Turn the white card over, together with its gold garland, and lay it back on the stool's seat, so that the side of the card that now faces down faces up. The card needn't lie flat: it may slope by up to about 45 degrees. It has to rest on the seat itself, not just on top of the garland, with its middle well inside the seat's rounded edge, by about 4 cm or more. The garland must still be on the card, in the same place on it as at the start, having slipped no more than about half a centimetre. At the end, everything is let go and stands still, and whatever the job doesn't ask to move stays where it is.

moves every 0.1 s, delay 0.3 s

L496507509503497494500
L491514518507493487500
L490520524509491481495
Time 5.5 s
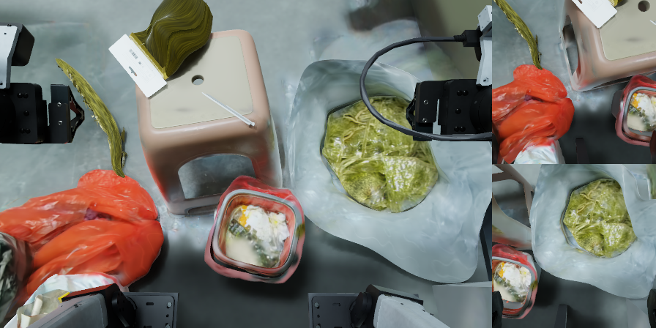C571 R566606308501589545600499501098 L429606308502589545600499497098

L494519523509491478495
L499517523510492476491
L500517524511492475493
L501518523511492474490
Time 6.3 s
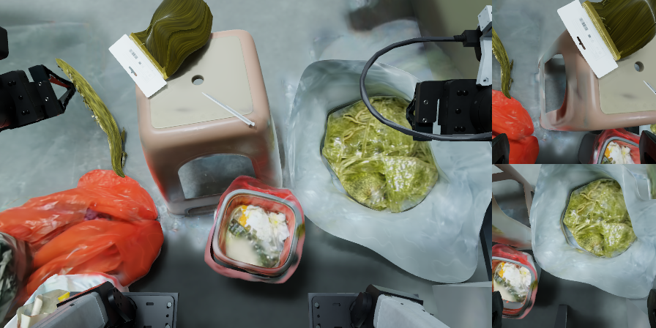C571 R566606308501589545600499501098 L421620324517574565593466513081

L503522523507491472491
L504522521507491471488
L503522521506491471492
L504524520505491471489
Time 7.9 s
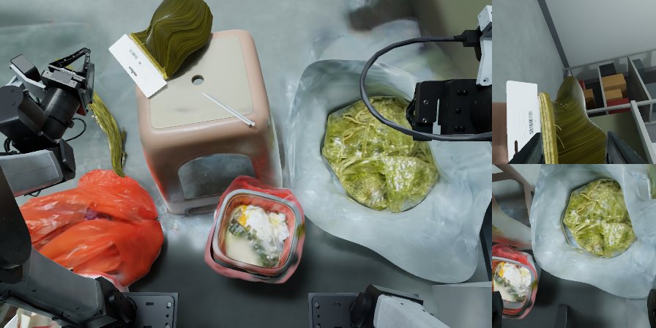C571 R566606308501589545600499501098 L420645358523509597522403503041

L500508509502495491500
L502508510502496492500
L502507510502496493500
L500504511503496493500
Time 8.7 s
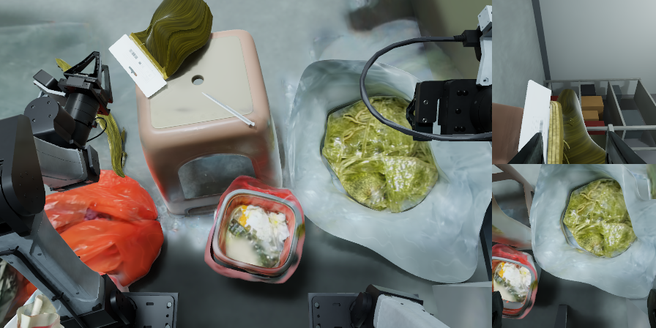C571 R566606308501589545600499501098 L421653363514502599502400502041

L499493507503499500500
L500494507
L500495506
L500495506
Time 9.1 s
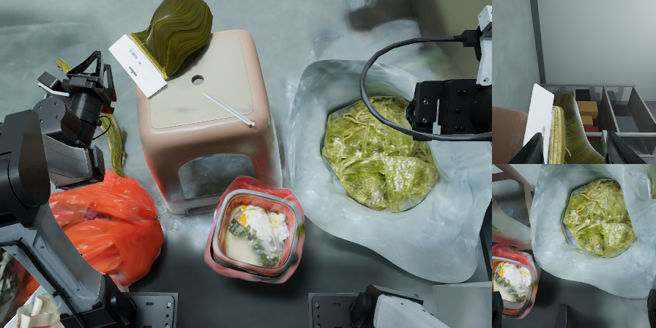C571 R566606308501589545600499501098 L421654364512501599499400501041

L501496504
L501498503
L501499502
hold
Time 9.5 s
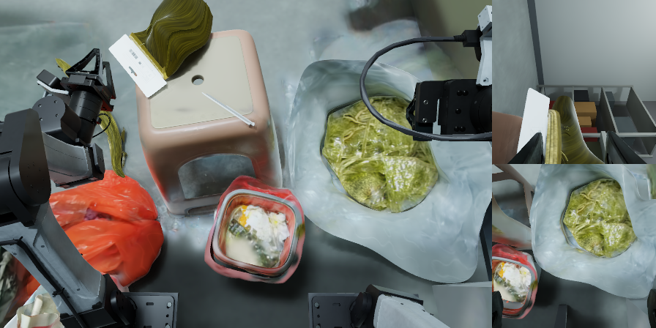C571 R566606308501589545600499501098 L421653365512500599499400500041

hold
hold
hold
L499510500
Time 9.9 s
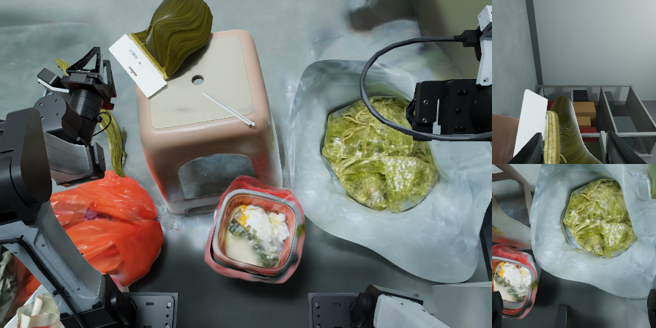C571 R566606308501589545600499501098 L421652365512499599499400499041

L498522501501500499500
L498531505
L498533508497499498500
L500519515499499498489
L502507519502499498489
L502501514502499498495
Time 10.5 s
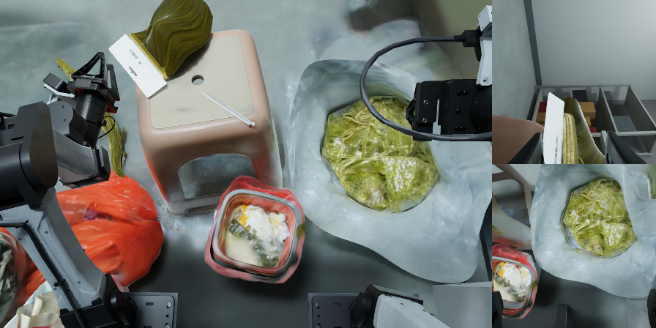C571 R566606308501589545600499501098 L421661367512499599499400499041

L501500512502499498500
L500499511
L501499512502499499500
L501501508
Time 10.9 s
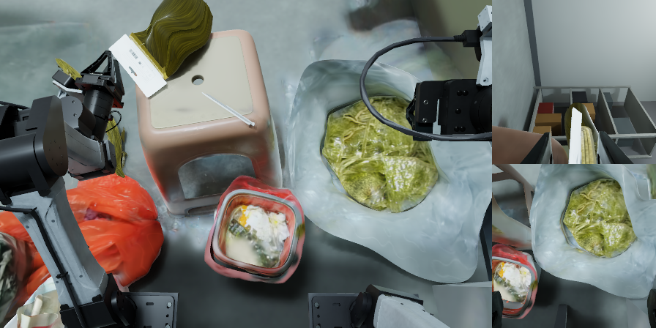C571 R566606308501589545600499501098 L422662372511496599498400496030

L501503507
L500502506500499499500
L501501508501500499500
L501503508
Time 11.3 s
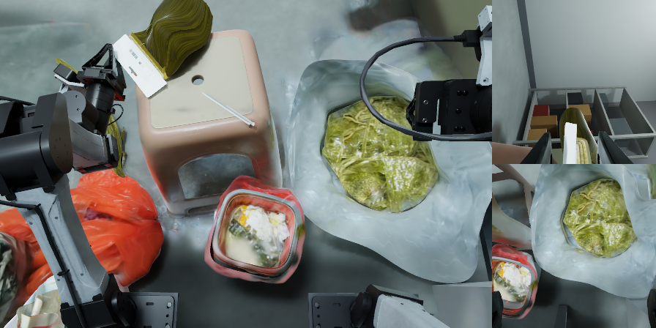C571 R566606308501589545600499501098 L422661376511493599498400493030

L501503507
L501502504
L500504502
L500505500
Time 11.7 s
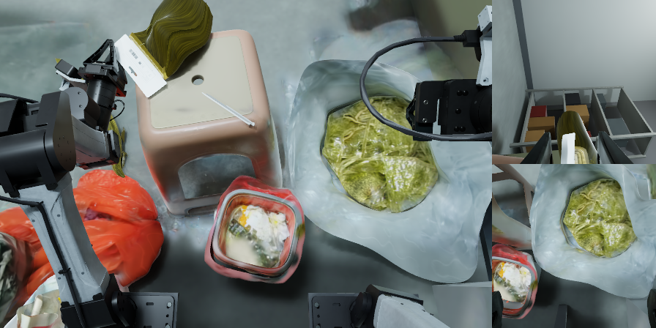C571 R566606308501589545600499501098 L422660378511491599497400491030

L499505500
L499505500
L499505500
L500504500
L500503500
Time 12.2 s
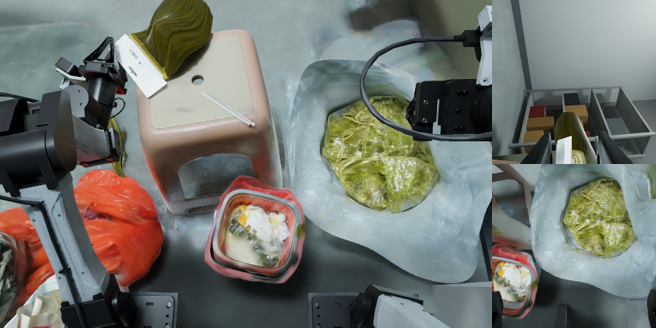C571 R566606308501589545600499501098 L423660379511491599497400491030

L500502500
hold
hold
hold
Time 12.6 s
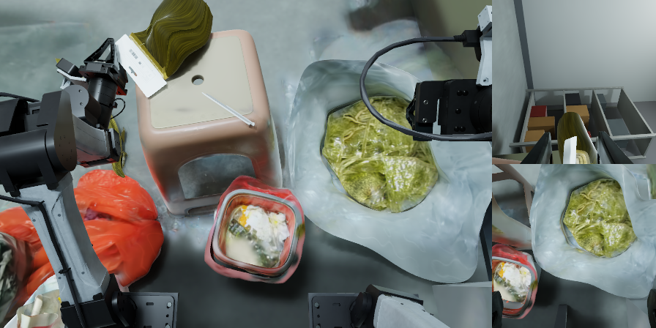C571 R566606308501589545600499501098 L423661379511492599497400492030

L500500500501500499495
L500500500501500499495
L500500500501500500494
L500497500501500500494
L500496500501500500494
L500496500501500500494
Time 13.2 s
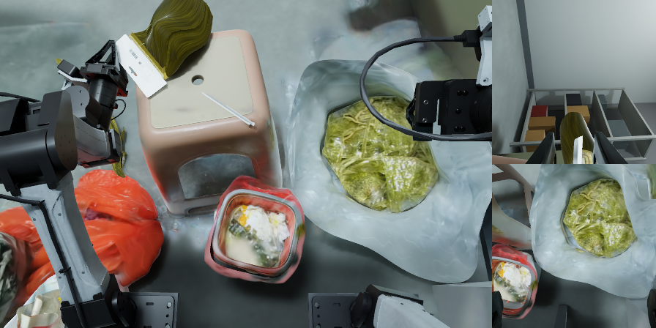C571 R566606308501589545600499501098 L422662379511493599496400493024

L500496500501500501494
L500496500501500501494
L500497500501500500494
L500497500501500500495
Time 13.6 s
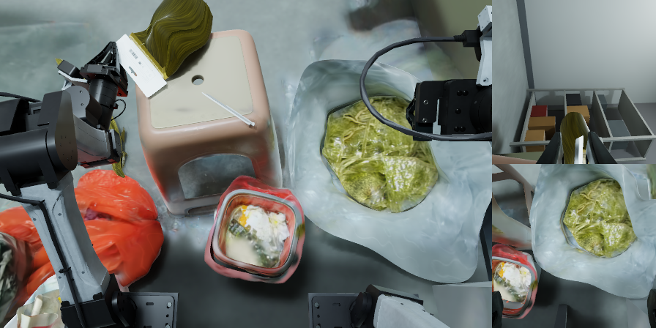C571 R566606308501589545600499501098 L422662379511493599496400493015

L500498500501500500495
L500499500500500500495
hold
hold
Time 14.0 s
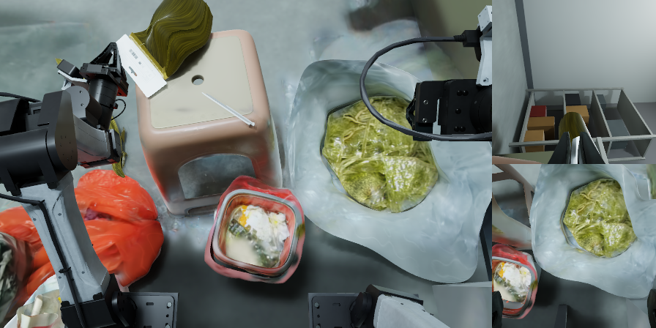C571 R566606308501589545600499501098 L422662379511492599496400492003

hold
hold
L500492500501500501500
L500482500502499501500
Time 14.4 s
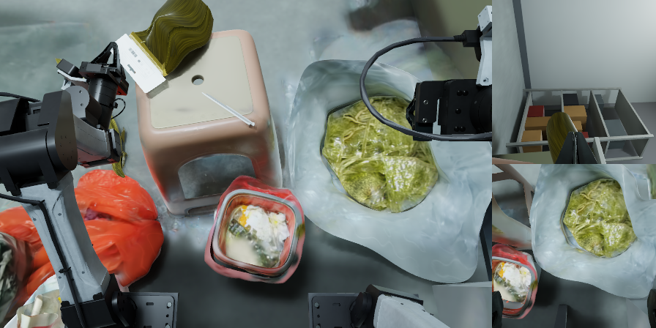C571 R566606308501589545600499501098 L422661379511491599495400491001

L500471499504499501500
L500460499505499501500
L500466498505500500500
L500476497504500500500
L501488496
L501493496
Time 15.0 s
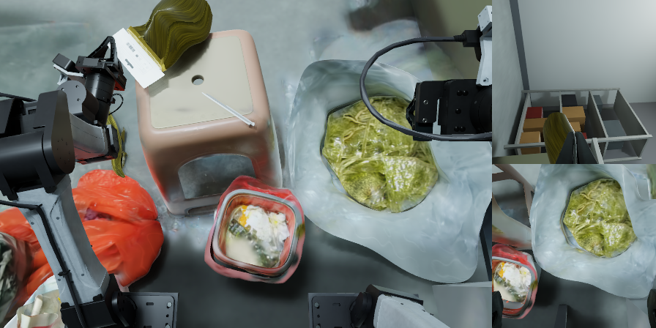C571 R566606308501589545600499501098 L422654380510488599496401489001

L501493496
L501493496
L501492497
L500491498
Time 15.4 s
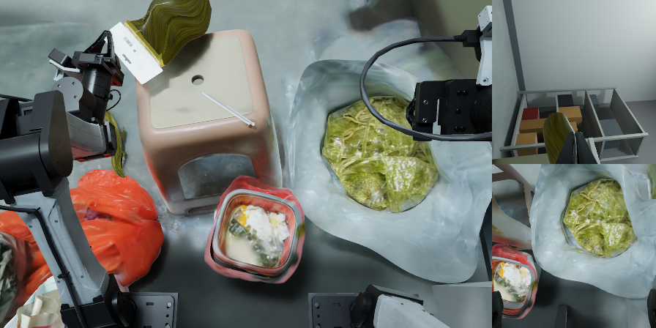C571 R566606308501589545600499501098 L422653380510488599496401488001

L500494499
L501498499
L500500500
hold
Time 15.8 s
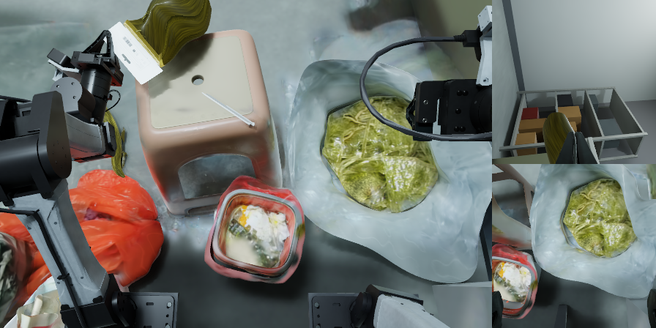C571 R566606308501589545600499501098 L422651379510487599496401487001

hold
L505500504500507499500
L509500508500514500500
L512499512500520500500
L515501515500524500500
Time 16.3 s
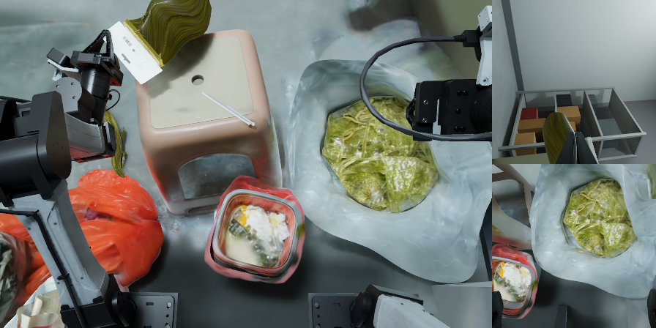C571 R566606308501589545600499501098 L422651379510487599495401487001

L513509514498525500500
L513518513496526500500
L514522511495527500500
L514520510496527500500
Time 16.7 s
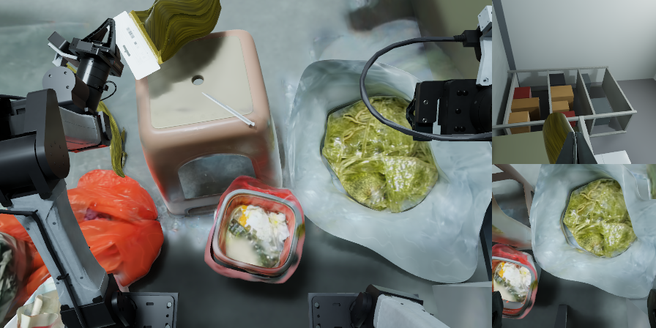C571 R566606308501589545600499501098 L427645383529483594493402484001

L514519509496527500500
L513519509495527500500
L512521509494527500500
L511521508495526500500
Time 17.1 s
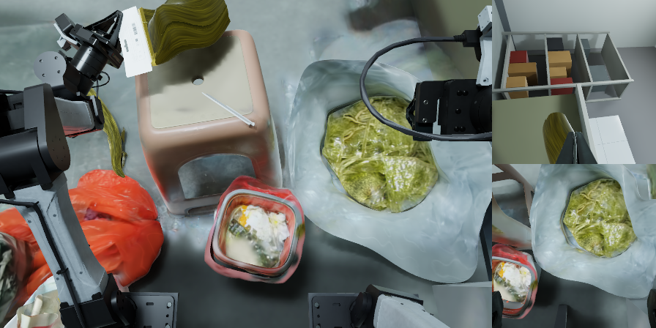C571 R566606308501589545600499501098 L432646388552483584490402486001

L509528505495524500500
L507536504493521500500
L503544501493514499500
L499545498494508499500
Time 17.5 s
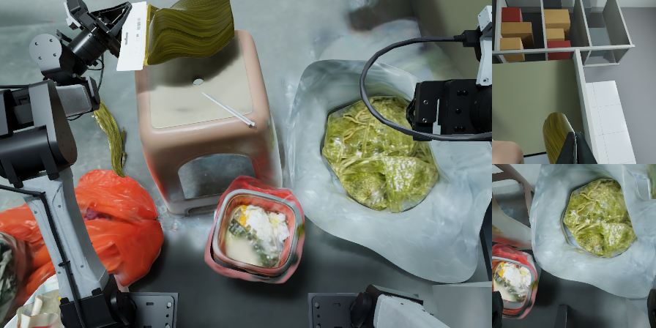C571 R566606308501589545600499501098 L437645392571483568487402488001

L496543498494504499500
L495539500495502500500
L494529500497501500500
L494522500
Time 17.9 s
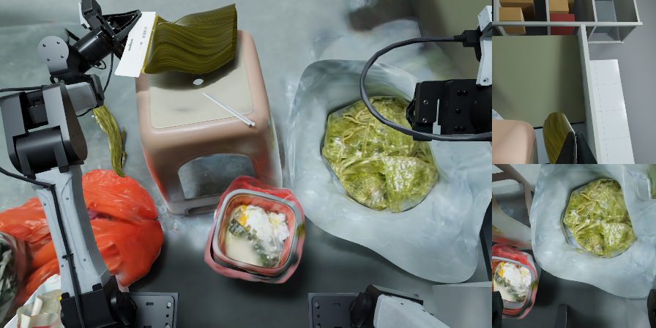C571 R566606308501589545600499501098 L439654392579484560485401493001

L494520500499501501521
L494521500498500501521
L494521500498500500512
L494518500
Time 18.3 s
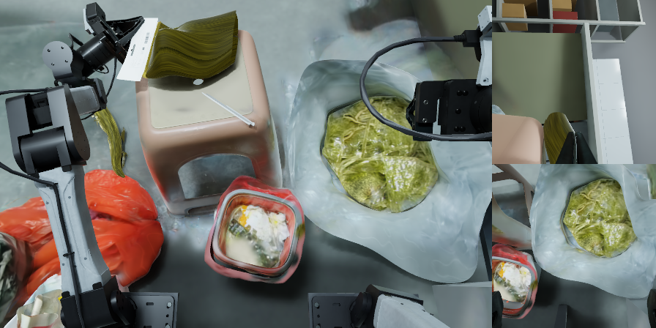C571 R566606308501589545600499501098 L439656392579484559485401494009

L495511500
L498505500
L495501496500501501500
L490502492
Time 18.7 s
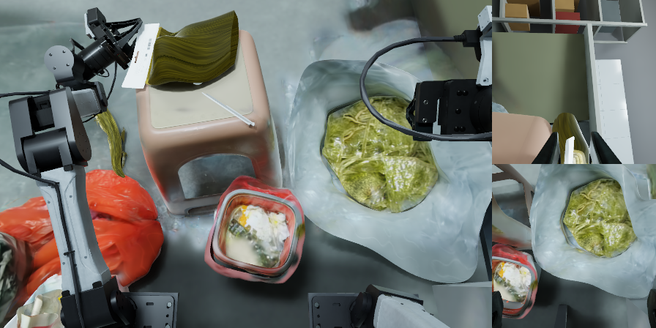C571 R566606308501589545600499501098 L437661392579485560485401495021

L478503484498498503509
L469506478496495503509
L463495481495492503506
L461471489498490504500
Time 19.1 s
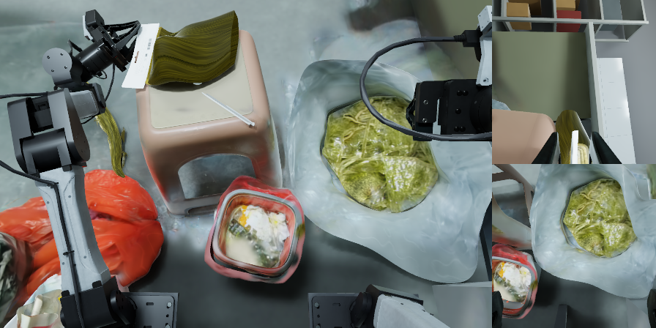C571 R566606308501589545600499501098 L434662390579486560486401495025

L467455496502491506500
L469451492503490507500
L468458487501488507500
L475469488501489506500
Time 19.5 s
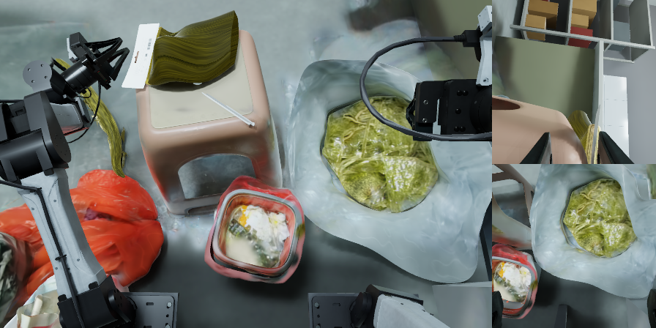C571 R566606308501589545600499501098 L421666385573495568486401508031

L476471484501487507500
L479474479499486506500
L483474472498485506500
L483472470498483507500
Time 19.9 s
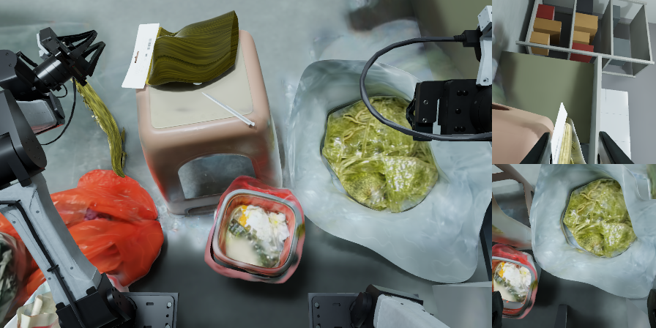C571 R566606308501589545600499501098 L413659381567500575488401511031

L491476466498483508505
L497481464497483508505
L506486462496484507500
L511489462496485506500
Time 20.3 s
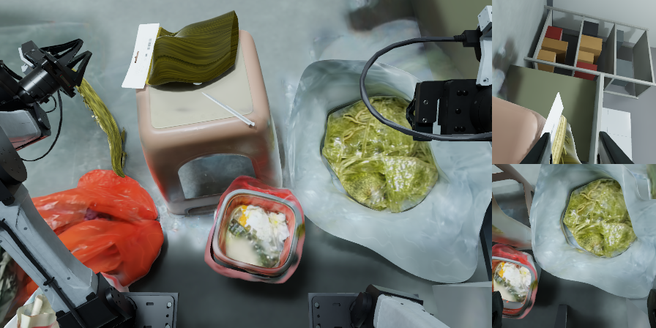C571 R566606308501589545600499501098 L409655371555508583488402517033

L508491472498488506500
L514494475498489505500
L519496475497490505500
L525496474497491504500
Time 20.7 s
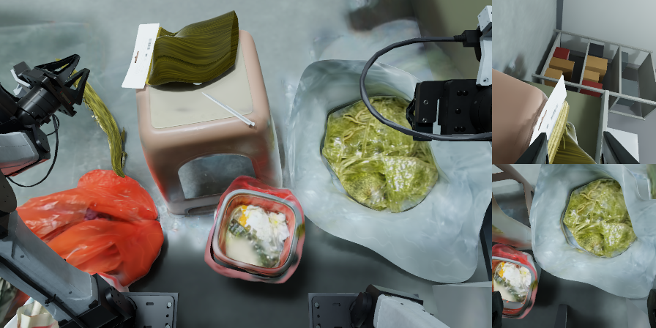C571 R566606308501589545600499501098 L411653359544515589489403522035

L519492484500493504500
L516494487500494504500
L514497488499494503500
L517496487499495502500
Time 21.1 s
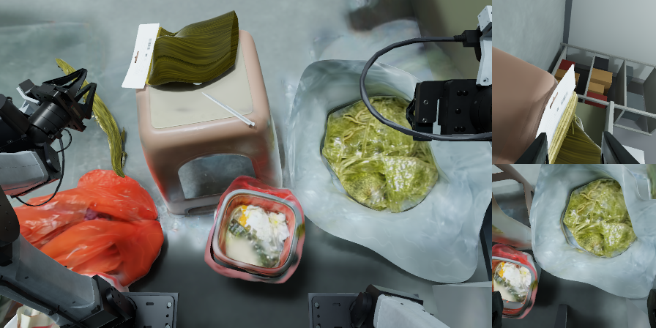C571 R566606308501589545600499501098 L417653352537520591490404525035

L516494489500495502500
L513494490500496502500
L511495491500496501500
L510495491500496501500
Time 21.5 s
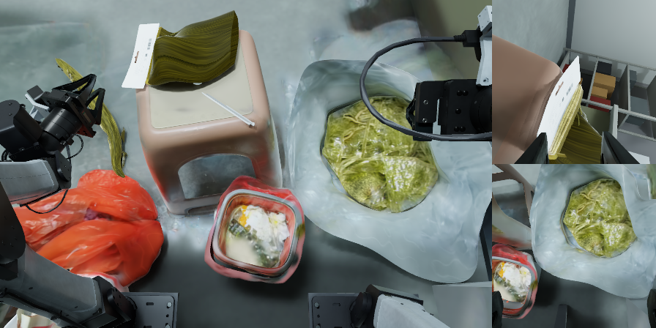C571 R566606308501589545600499501098 L422654349533522592491404526035

L511496490500497500500
L511495490500497501500
L509495491
L507494493
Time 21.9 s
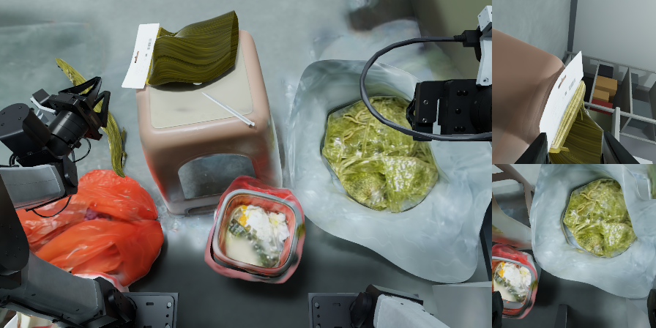C571 R566606308501589545600499501098 L424654348531523592491404527035

L505495494
L505495494
L506495494
L506495494
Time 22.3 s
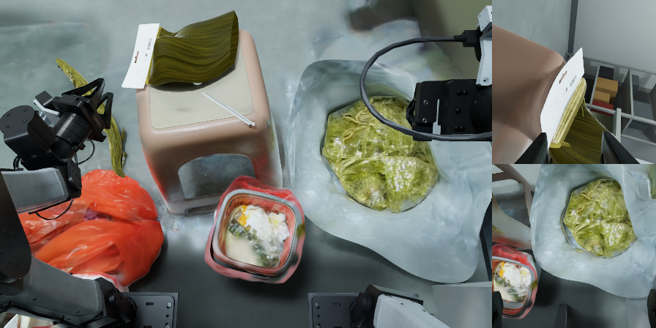C571 R566606308501589545600499501098 L425654347529523593492404527035

L504496496
L501499497
hold
hold
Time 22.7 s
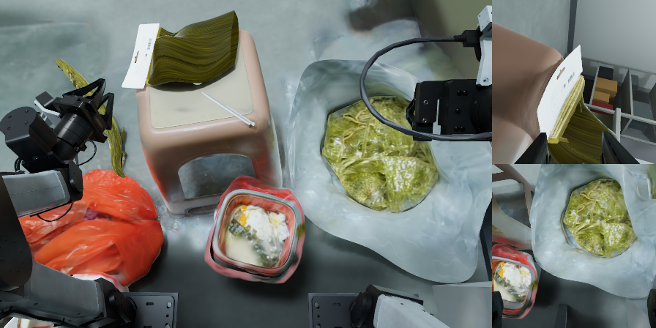C571 R566606308501589545600499501098 L426653346529523593492404526035

hold
hold
L503512503503498499500
L505524505505496499500
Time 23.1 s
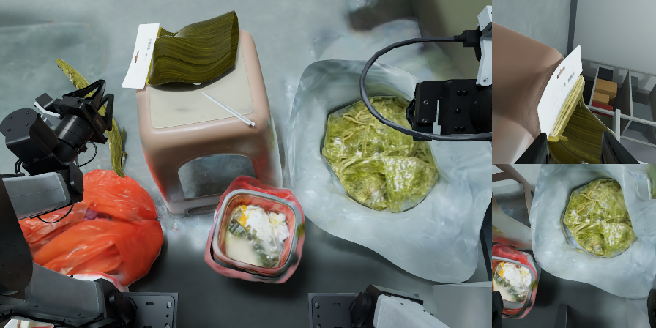C571 R566606308501589545600499501098 L426653346528523593491404527035

L507537512503494497495
L506543515500492495495
L501530513500492496500
L498521516499493497494
L497512519499495498495
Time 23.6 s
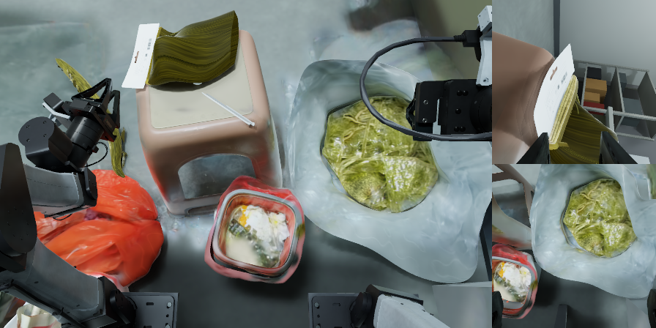C571 R566606308501589545600499501098 L430657349526512596492401514031

L498507521500496499500
L498506517
L498508515
L498509514
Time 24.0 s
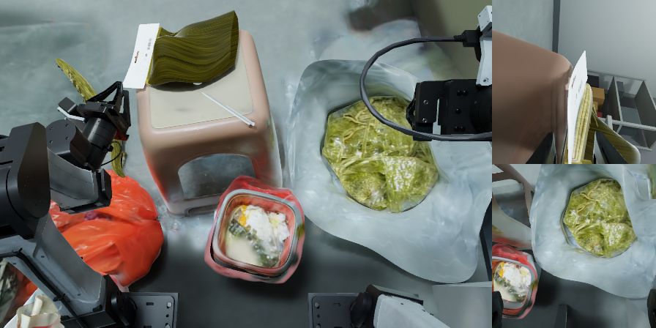C571 R566606308501589545600499501098 L431661353521511597489402514026

L499508515
L500509514
L500509514
L500510512
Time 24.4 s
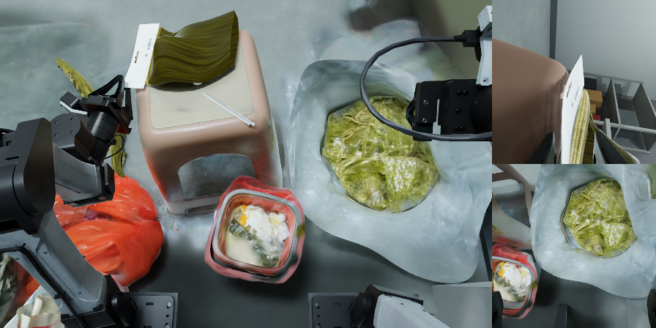C571 R566606308501589545600499501098 L431660356520511597489401513026

L499509510
L498509508
L498509507
L498509507
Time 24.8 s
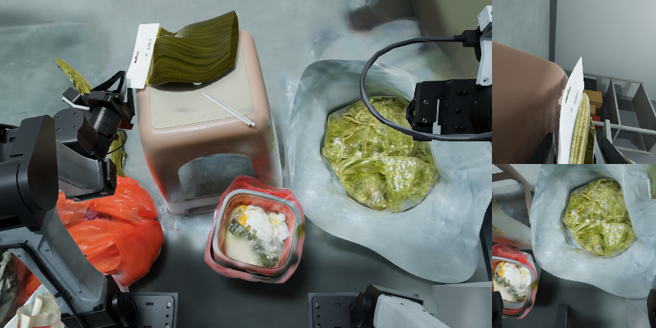C571 R566606308501589545600499501098 L432661358520511597489401513026

L498509506
L499507504
L499504502
L499501502
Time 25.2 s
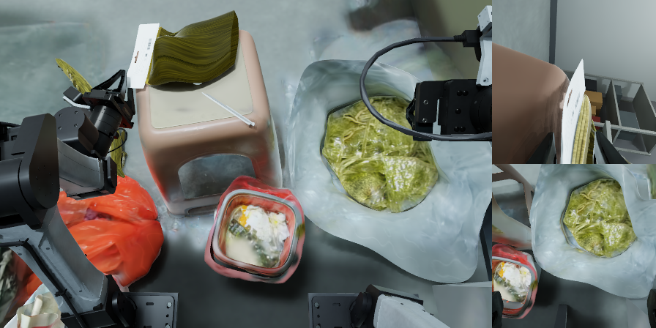C571 R566606308501589545600499501098 L432662359519511597489402514026

hold
hold
hold
hold
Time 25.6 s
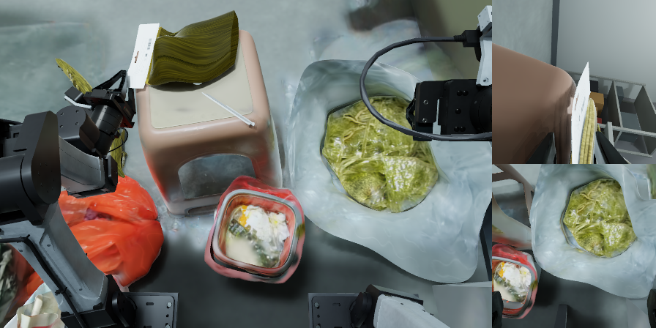C571 R566606308501589545600499501098 L431663359519512597489402514026

L500500500500500500474
L500500500500500500474
L500500500500500500492
hold
hold
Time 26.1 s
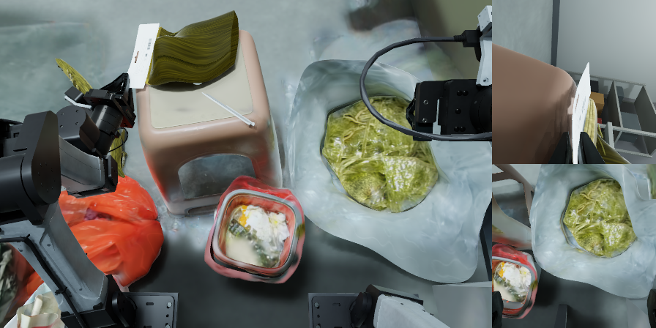C571 R566606308501589545600499501098 L431663359519512597488402514001

hold
L500489500501500502499
L500479500501501503499
L500461500503501509499
L500446500506502516499
L500450500509502515499
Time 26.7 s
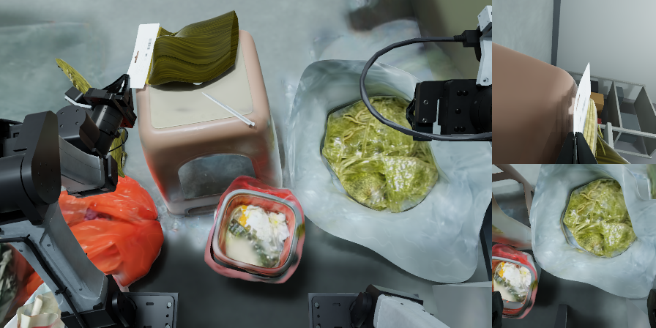C571 R566606308501589545600499501098 L431663360519514597487402517001

L500460501510502511499
L500477501507501507499
L500484500505501504499
L500483500505501503499
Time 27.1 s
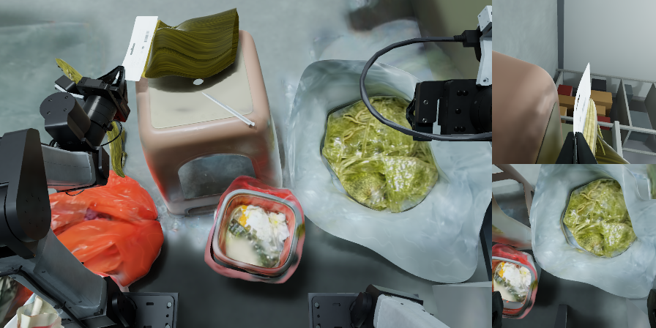C571 R566606308501589545600499501098 L431653360519515597498401516001

L500483500505501502499
L500484500504500502499
L500487500503500501499
L499493500
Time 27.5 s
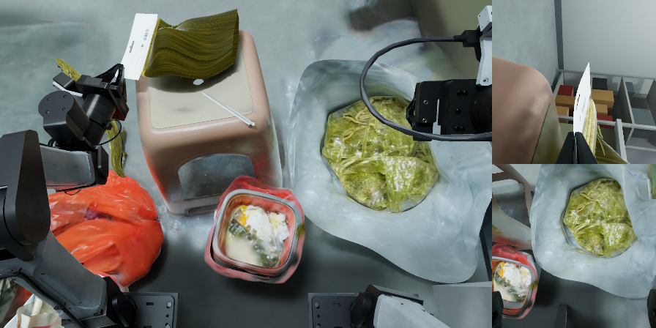C571 R566606308501589545600499501098 L431653359519515597500401515001

hold
hold
hold
L502480499502500509499
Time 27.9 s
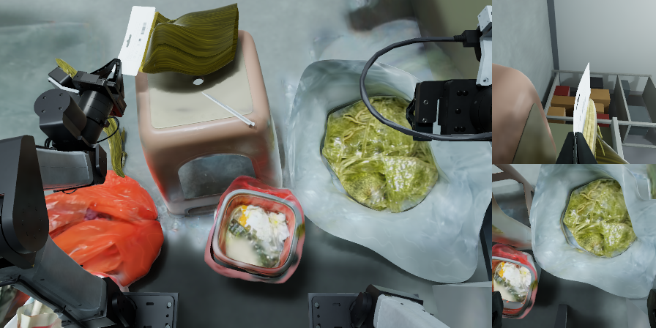C571 R566606308501589545600499501098 L431649360519512597501401512001

L503459499503500517499
L505439499507501524499
L506429501511502528499
L507439500509501530499
L506449500507501530499
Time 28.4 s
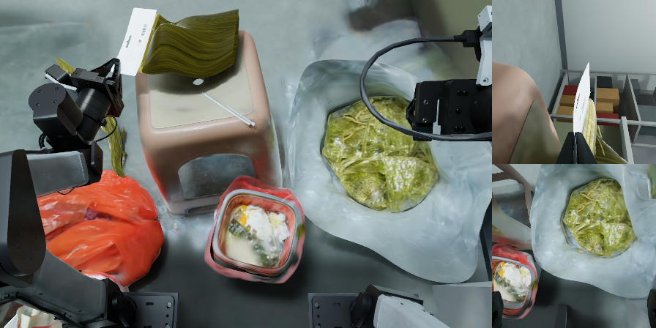C571 R566606308501589545600499501098 L432641359519516597512402514001

L507453499507500531499
L506453500508500531499
L507455499507500531499
L507458499507500531499
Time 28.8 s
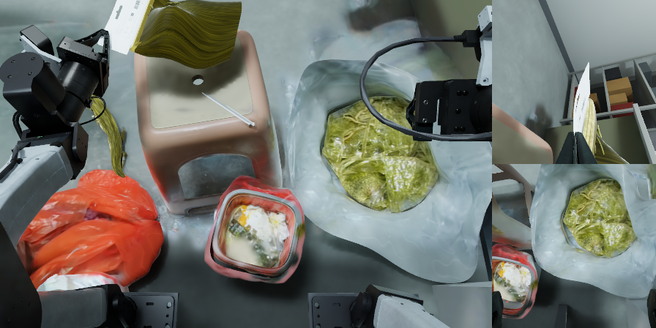C571 R566606308501589545600499501098 L435623358518515597539408507001

L507462499506500531499
L507464499506500531499
L507468499506500531499
L507470498506501531499
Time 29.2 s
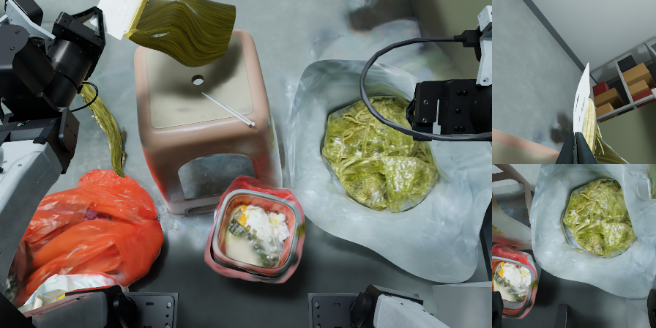C571 R566606308501589545600499501098 L438609357516515598565424502001

L508474498505501531499
L508476498505500531499
L509479498505500531499
L509481497504500531499
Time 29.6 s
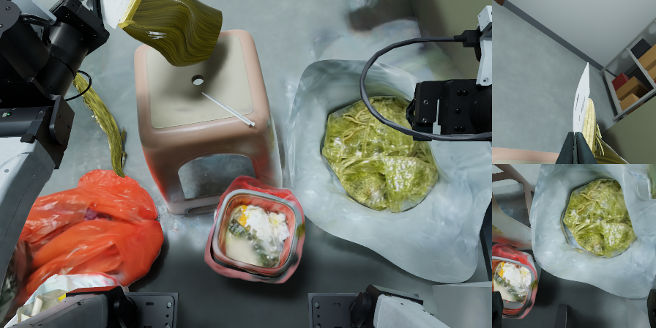C571 R566606308501589545600499501098 L441600356514516598584446497001

L508485497504500531499
L508486497504500531499
L508490497504500531499
L508493497503500530499
